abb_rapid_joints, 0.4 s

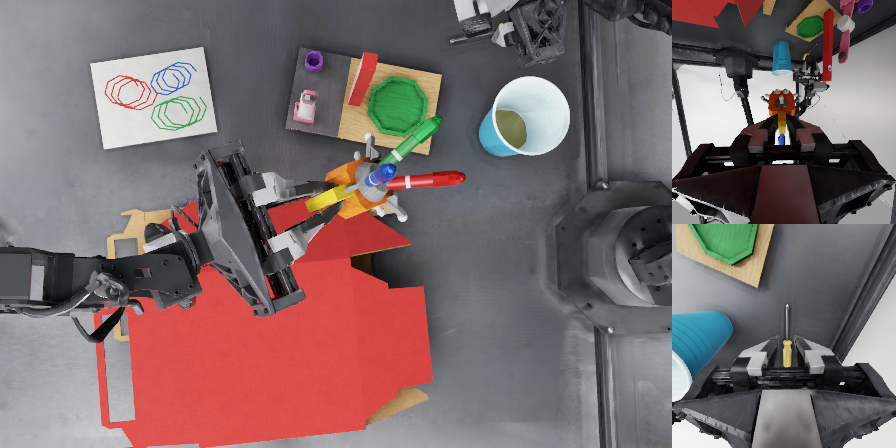R joints -64 9 28 8 50 -81, 308 -281 41, -2 12 -99, 97 23 1, 23. L joints -3 -3 23 81 23 92, 58 -43 262, 35 -86 -38, 93 37 2, 12. Camera 1 -9 867, 6 -7 -100, -2 -100 7
T_ROB_R: MoveAbsJ [-63.6,8.8,28.1,7.6,50.3,-81.5], vmax, fine, tool0;
T_ROB_R: g_MoveTo 23.5;
T_ROB_L: MoveAbsJ [-3.0,-2.9,23.2,80.9,22.9,91.6], vmax, fine, tool0;
T_ROB_L: g_MoveTo 11.9;

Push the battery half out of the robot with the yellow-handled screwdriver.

T_ROB_R: MoveAbsJ [-82.4,8.8,31.3,30.9,54.3,-113.4], vmax, fine, tool0;
T_ROB_R: g_MoveTo 29.0;
T_ROB_L: g_MoveTo 0.0;
